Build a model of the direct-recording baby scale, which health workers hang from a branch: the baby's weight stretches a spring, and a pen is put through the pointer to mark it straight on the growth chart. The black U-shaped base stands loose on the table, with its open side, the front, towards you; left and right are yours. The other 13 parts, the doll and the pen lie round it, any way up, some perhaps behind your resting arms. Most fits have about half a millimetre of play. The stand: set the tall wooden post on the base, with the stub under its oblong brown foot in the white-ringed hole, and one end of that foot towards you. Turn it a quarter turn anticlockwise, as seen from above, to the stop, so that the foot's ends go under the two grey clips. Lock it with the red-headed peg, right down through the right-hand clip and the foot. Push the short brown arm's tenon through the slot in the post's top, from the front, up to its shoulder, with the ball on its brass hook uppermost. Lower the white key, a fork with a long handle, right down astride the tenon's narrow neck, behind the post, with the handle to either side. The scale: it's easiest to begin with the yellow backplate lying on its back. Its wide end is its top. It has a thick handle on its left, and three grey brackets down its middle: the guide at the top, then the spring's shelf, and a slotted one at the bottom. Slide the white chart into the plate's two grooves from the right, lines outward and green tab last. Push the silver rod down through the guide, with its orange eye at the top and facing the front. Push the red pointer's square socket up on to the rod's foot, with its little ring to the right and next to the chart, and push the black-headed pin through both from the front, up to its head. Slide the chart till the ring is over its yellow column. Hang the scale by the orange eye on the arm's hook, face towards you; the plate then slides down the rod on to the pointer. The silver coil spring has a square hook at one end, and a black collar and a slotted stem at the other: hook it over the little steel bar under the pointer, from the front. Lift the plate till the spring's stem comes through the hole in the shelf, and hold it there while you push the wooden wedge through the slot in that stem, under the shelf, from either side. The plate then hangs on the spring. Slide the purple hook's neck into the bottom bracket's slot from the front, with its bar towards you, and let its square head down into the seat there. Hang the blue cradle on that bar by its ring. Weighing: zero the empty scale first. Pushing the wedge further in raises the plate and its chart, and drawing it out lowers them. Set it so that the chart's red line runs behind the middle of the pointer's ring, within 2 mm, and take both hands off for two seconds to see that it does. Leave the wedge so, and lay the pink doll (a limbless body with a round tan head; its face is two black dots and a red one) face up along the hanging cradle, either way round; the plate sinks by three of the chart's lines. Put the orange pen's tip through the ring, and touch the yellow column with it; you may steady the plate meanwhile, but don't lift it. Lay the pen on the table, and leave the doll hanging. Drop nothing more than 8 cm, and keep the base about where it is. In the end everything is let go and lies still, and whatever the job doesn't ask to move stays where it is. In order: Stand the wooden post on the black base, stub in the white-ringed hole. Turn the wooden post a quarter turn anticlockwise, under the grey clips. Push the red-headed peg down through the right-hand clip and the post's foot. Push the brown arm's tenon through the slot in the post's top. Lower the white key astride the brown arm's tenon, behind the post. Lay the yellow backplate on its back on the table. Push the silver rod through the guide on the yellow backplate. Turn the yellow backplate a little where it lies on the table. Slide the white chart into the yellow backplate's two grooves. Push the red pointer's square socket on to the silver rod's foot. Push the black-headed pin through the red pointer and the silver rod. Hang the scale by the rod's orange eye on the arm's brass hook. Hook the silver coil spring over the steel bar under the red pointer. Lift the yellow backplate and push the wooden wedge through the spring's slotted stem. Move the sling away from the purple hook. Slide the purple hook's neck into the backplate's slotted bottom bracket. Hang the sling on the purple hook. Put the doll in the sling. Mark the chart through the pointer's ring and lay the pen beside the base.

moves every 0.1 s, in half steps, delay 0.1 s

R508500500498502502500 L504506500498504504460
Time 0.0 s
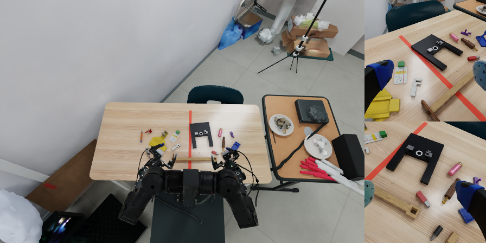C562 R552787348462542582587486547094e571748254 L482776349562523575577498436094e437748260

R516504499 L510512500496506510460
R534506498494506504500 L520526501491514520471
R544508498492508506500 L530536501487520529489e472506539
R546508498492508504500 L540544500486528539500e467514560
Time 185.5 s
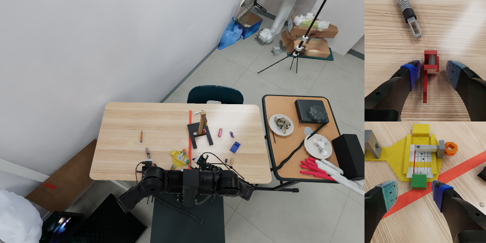C562 R510818341425549545550498586039e578758287 L448829340504566575600499496031e430749273

L497444474496502502500
L503458472483524517519
L507478474471544529519
L505486478470552535510
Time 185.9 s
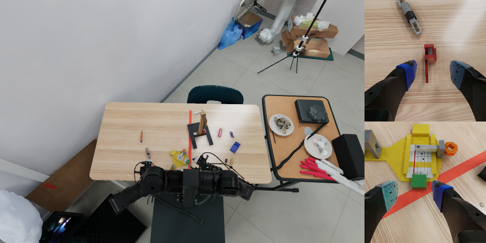C562 R510818341425549545550498586039e578758287 L446821335505574567598509482048e423741274

L509490476468554535500
L507490480468554535500
L507488482468554537500
L508490490468552537500
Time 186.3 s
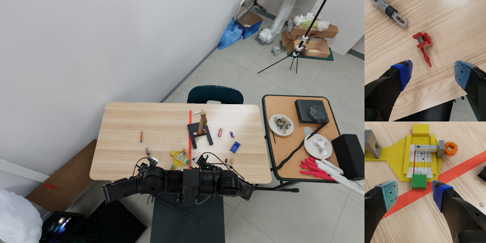C562 R510818341425549545550498586039e578758287 L447820329504590543578524443049e417734283

L508490500468552535500
L505488520470552535500
L505488532470552535500
L510488540470552535500
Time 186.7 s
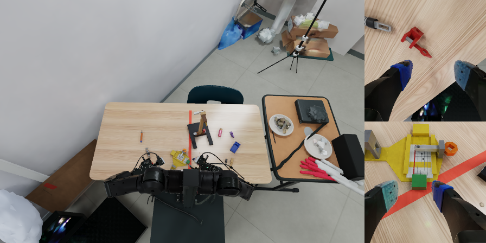C562 R510818341425549545550498586039e578758287 L448818331489598516539519410049e420740291

L504490540470550537500
L504492536475544531500
L503492530479536527500
L499494522483528523500
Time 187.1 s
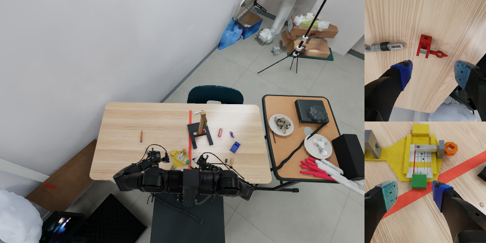C562 R510818341425549545550498586039e578758287 L448816337472596504509507401049e425748299

L501496518487522517500e514504545
L496508510491514512500e506494538
L492516510496510508500
L494516502
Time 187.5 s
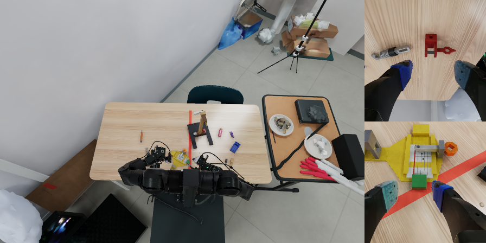C562 R510818341425549545550498586039e578758287 L448817339464593501497500400049e428750306

L496514500
L498508500e497490514
L498502498e497490514
L494498502
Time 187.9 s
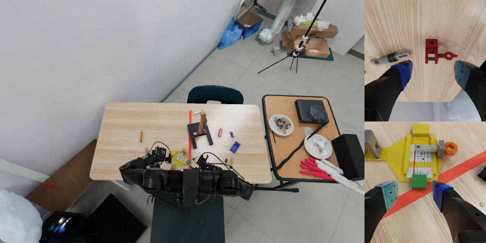C562 R510818341425549545550498586039e578758287 L449819339464593501496499400049e428750307

L494498502
L494498502
L494498502
L496498502
hold
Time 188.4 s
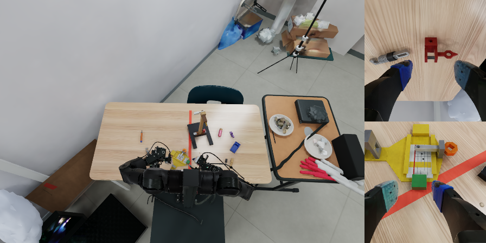C562 R510818341425549545550498586039e578758287 L448819339464593501496500400049e428750308

hold
L496514502500498500483
L492526502500498500483
L492532500498498500490
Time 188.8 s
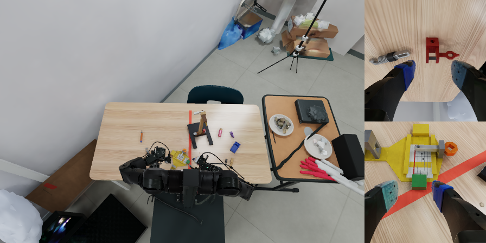C562 R510818341425549545550498586039e578758287 L446821341464593502497501400034e428750308

L498530496e505498516
L500524494e503496516
L498512500
L498510500
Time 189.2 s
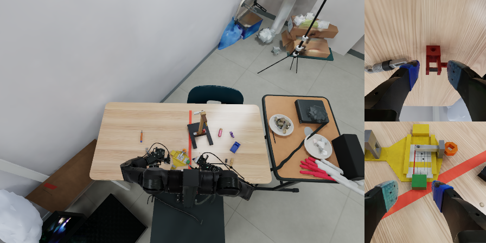C562 R510818341425549545550498586039e578758287 L445825340464593500498499400033e429750310

L502514500
L502518498
L502518496
L502516494
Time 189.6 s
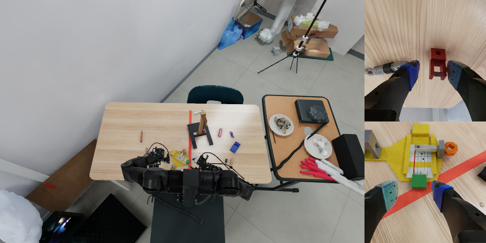C562 R510818341425549545550498586039e578758287 L445827341464593501498500400033e430750310

L502510494500500500468
L504506494498500500468
L504504494498500500482
L504504494498500500484
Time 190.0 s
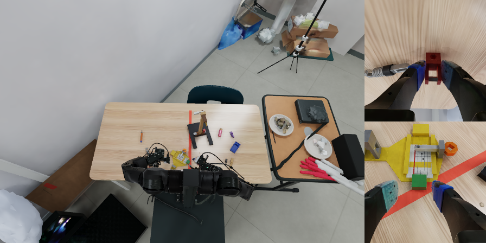C562 R510818341425549545550498586039e578758287 L445828341464593501499501400018e430751310

L504504494498500498484
L504504494498502500484
L504504494
L504504494
L504504494
L504504494
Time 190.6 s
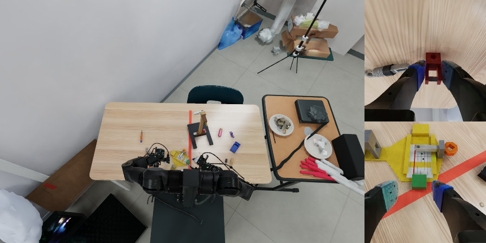C562 R510818341425549545550498586039e578758287 L445828341464593501498501400018e430750310

L504504494
L504504494
L504504494
L504504494
L504494494
L504484494
L504462496502498494490
L496444500504496494490
L504462504517484475490
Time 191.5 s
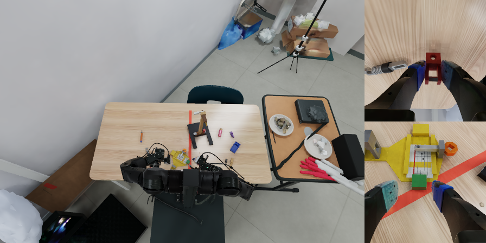C562 R510818341425549545550498586039e578758287 L446823339467594500500500400018e427747308

L516488505526474455490
L510498498528470449490
L512498497530470447490
L510498496528470449490
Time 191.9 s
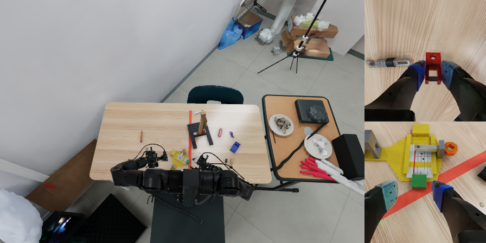C562 R510818341425549545550498586039e578758287 L450822340502598517525516404017e420739301

L510500496528470449490
L510500496528468447490
L504504494526468449490
L502504496528468449490
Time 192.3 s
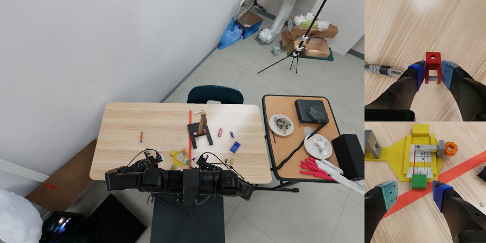C562 R510818341425549545550498586039e578758287 L455822340534584542552520417017e417735294

L502504496528468449490
L508506494526468449490
L506506496526468451490
L504506498522472457490
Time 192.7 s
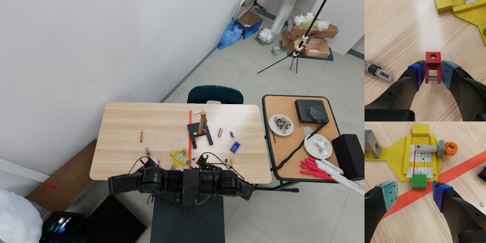C562 R510818341425549545550498586039e578758287 L459822340550552569577508437017e421743289

L502508496518476465490
L498514500513484475490
L498522498507490484490
L494526502504494494490
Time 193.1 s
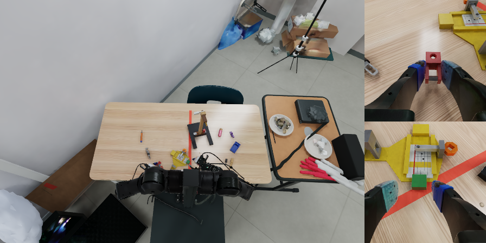C562 R510818341425549545550498586039e578758287 L460825339551538577584499446017e427752287

L496526508
L498520508
L498512506
L500506504
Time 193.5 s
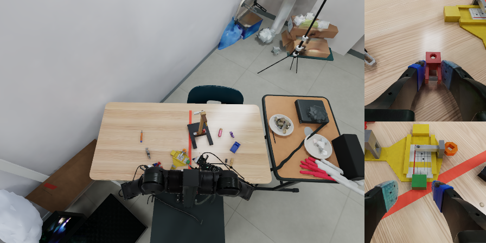C562 R510818341425549545550498586039e578758287 L459829340549537579585499447017e431756287

hold
L502498504
hold
hold
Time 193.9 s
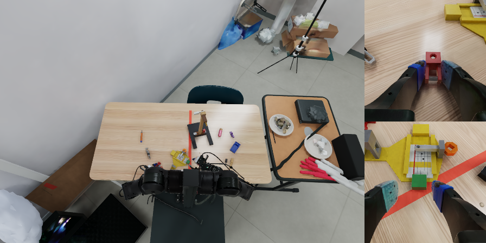C562 R510818341425549545550498586039e578758287 L459829340549536579585499447017e432757287

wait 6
L500500500500500500516
L500500500500500500516
L500500500500500500513
hold
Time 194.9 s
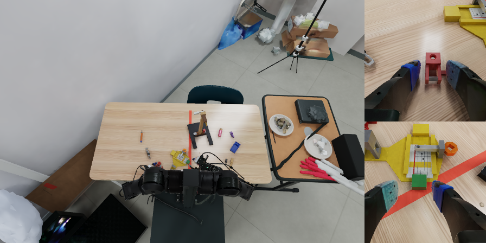C562 R510818341425549545550498586039e578758287 L459829340549536579585499447032e431756287

hold
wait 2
L489466482496500502500
L478432467494500504500
L483448471482500511518
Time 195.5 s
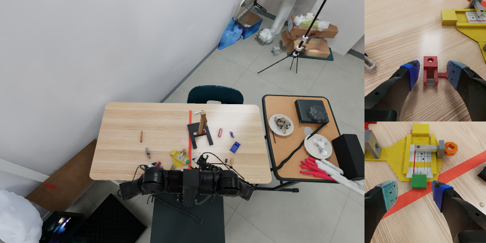C562 R510818341425549545550498586039e578758287 L457823337549539578585500447032e427751287

L504478490473500515518
L510486504471500515510
L506488502469500517500
L504488502471500517500
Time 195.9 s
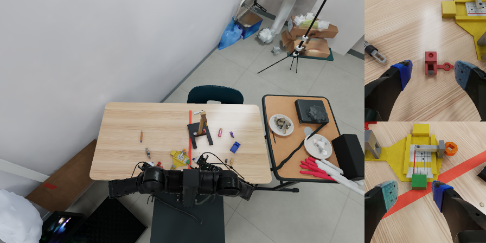C562 R510818341425549545550498586039e578758287 L456820335542561567585500447050e419738287

L508486506473500515500
L504486508473500517500
L504486508473500517500
L504488508471500517500
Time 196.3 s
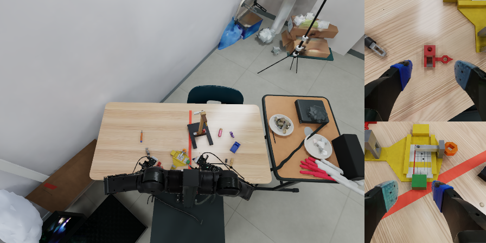C562 R510818341425549545550498586039e578758287 L457818335531582549585499447050e416732291

L504488510471500519500
L503494512486500511500
L504504510
L500514504
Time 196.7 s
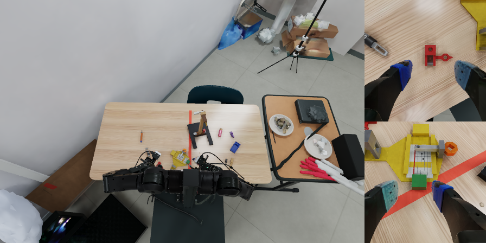C562 R510818341425549545550498586039e578758287 L457817337526587542585500447050e416732292

L500516502
L498514502
L500510500
L500504500
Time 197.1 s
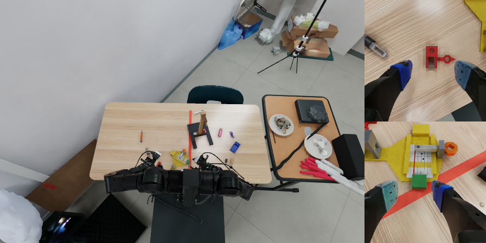C562 R510818341425549545550498586039e578758287 L458820338526587542585500447050e416734292

hold
hold
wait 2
L500516502498500500482
L502528506498498500482
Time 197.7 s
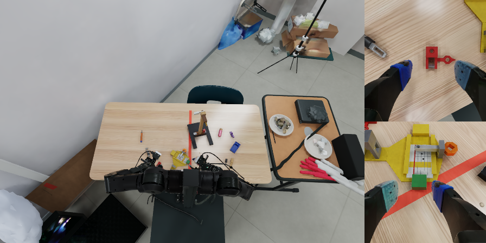C562 R510818341425549545550498586039e578758287 L458821338526587541585500447042e417735292

L502530508498498500490
L502526506
L500522506
L500512502
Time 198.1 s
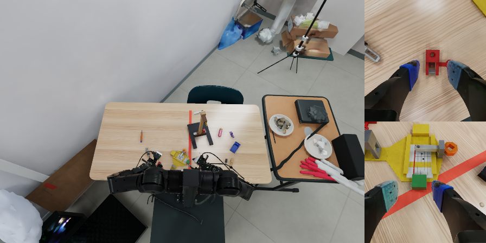C562 R510818341425549545550498586039e578758287 L458826339526588541585499448033e419740292

L500510502
L502512504
L502514504
L500514506
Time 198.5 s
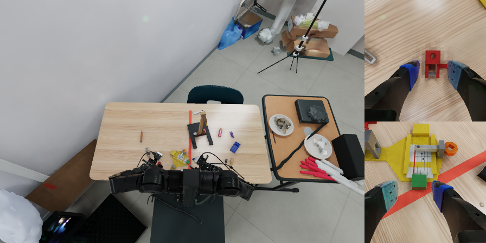C562 R510818341425549545550498586039e578758287 L458829339525588540585499448033e420742293

L502512504
L502506502500498500468
L502502502500500498468
L500500502500500498482
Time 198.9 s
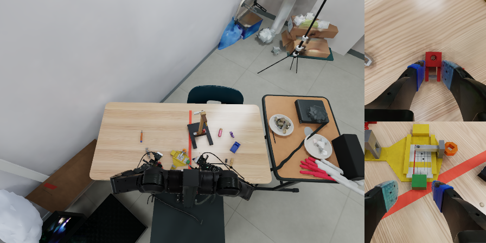C562 R510818341425549545550498586039e578758287 L459830339525588540585499448018e421743293

L498500502500500500484
L498500500500498500484
L498500502502498500484
hold
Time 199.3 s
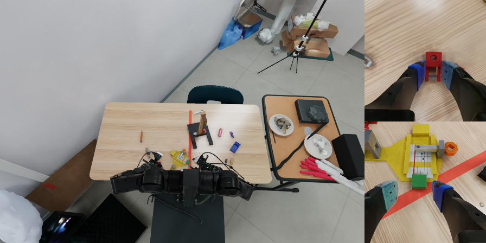C562 R510818341425549545550498586039e578758287 L458830340526588540585499448018e421743293

hold
hold
hold
R495502522500500502461 L506470500
R490506546502500504461 L510442500
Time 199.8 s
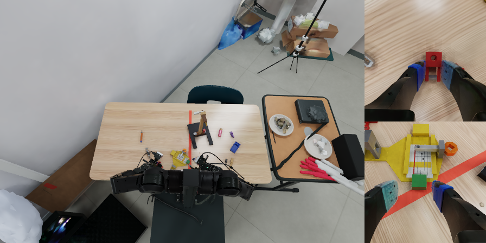C562 R510819341425549544550498587024e577759289 L459828340526588541586499448018e420741293

R489506563504502504476 L512426501
R496504540 L510452500
R496504540502502504500 L534470500
R490506552502502506500 L554474502
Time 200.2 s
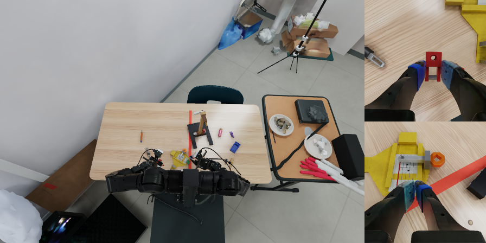C562 R508820350424546545550498586000e572762294 L461819340524588540586500449018e418738293

R489506565504504504500 L575466511
R489506561504502504500 L575478515
R491508558504502504500 L577494511500502498490
R493510558 L578500508
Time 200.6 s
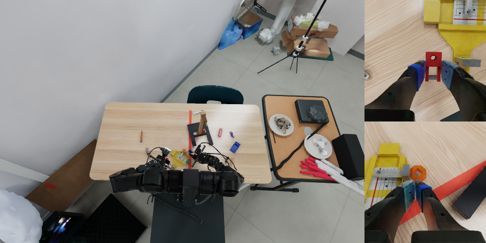C562 R506821363423542549552498585000e566763301 L476815342525588540586499449018e422744295

R496508536 L548498508
R497508514 L536514508
R496512502 L530530509498498504490e538542498
R494512500 L538532504e542544496
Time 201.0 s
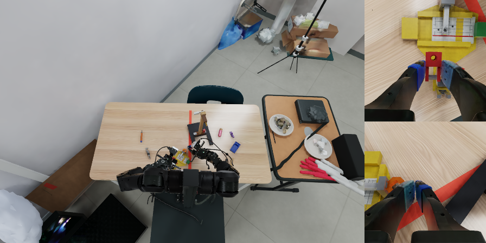C562 R505823368424542549553497585000e561764307 L486818343525588540585499448018e428752297

R496508502 L528526503
R496506500 L518524499
R496506500 L510514500
R494508502 L504514502
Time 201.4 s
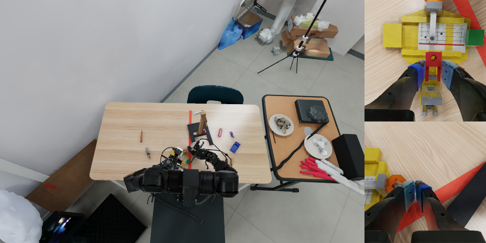C562 R504824368424542549553497585000e558764308 L490822343525588539586498449018e433758297

R492512504 L500514506
R492514502 L500514504
R496508502 L502512506
R500504500 L502514506
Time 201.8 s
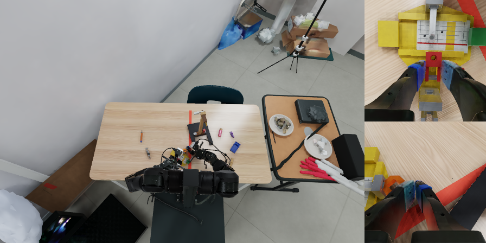C562 R503826369424542549553497584000e556764309 L490825344524589539586498449018e435759297

L502514506e510508492
L500510504e508506492
L498504500
hold
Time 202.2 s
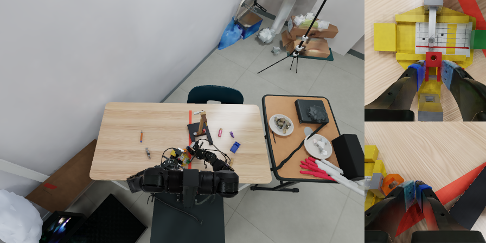C562 R503826369424542549553497585000e555764310 L491827344525589539586499449018e436760296

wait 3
L500502504500504498490
L500502510502506496490
L496502510
L496498508
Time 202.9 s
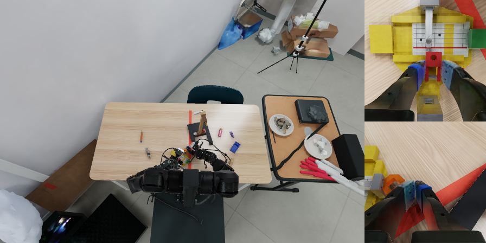C562 R503826369424542549553497585000e555764310 L491828345528588539584497446018e436760296

L496498506
L498498506
L498498506
L498498506
L498498504
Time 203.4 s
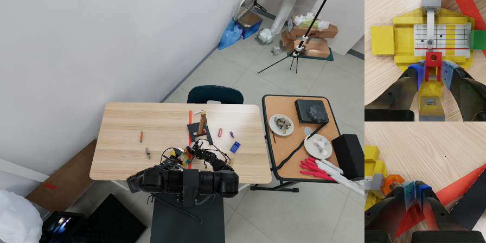C562 R503826369424542549553497585000e555764310 L491828345528588539584497446018e436760296

hold
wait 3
L498498504
L498498506
L500498506
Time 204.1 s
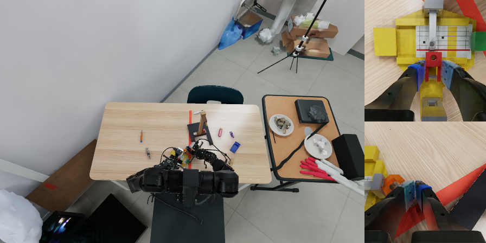C562 R503826369424542549553497585000e555764310 L491827346528588539584497446018e436760297

L502500504
hold
L502500502
L504500504
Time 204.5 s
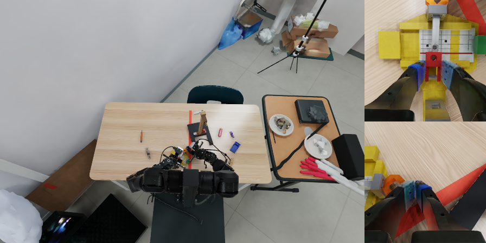C562 R503826369424542549553497585000e555764310 L491827347527587540584498446018e436760297

L506500508
L508502508
L510500508
L508500508
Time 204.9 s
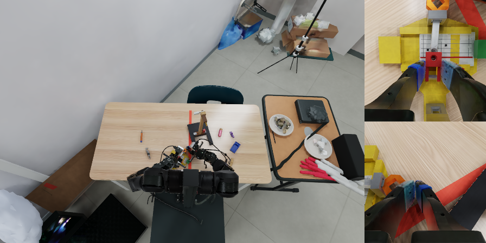C562 R503826369424542549553497585000e555764310 L491827349527587540584498447018e437761298

L508500508
L508502506
L508502506
L506500506
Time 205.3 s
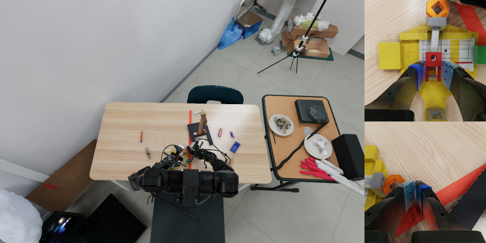C562 R503826369424542549553497585000e555764310 L492827350527588539584498447018e438761299

L506498502
L506498502
L506498502
L506498502
L506498502
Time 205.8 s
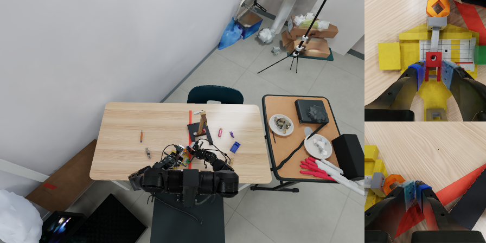C562 R503826369424542549553497585000e555764310 L492827350527588539584498447018e438761299

L506498502
L504498502
hold
hold
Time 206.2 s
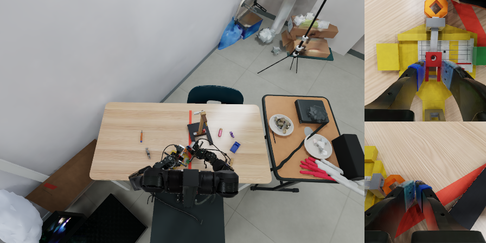C562 R503826369424542549553497585000e557764309 L493827350527588539584498447018e439761300

R504490496 L500500500500500500514
R510480494 L500500500500500500507
R519460485498502504500 L500492498500500500505
R533444484498506502500 L496486492
R563458483478524491540 L494472490
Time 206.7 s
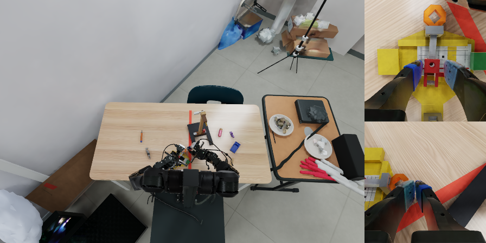C562 R507820365424544548553499585000e565763303 L494825351529587540584497446025e438761300

R585476482457540484540 L487466489
R597484478451546482533 L489468488
R599484480451546480514 L491476488
R601488477449546480500 L491486488
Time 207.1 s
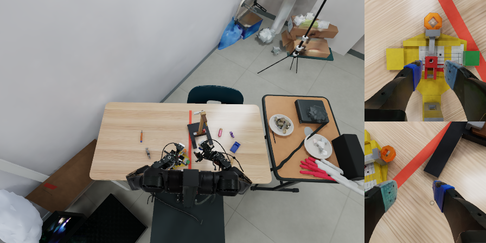C562 R526819360447571547577517562044e576759294 L493818350528587541584498446025e436759300

R601488479449548480500 L493494488
R603490477449548478500 L493500488
R601490477449546478500e510492508 L492504490
R601488481449548478500e505494520 L492506490
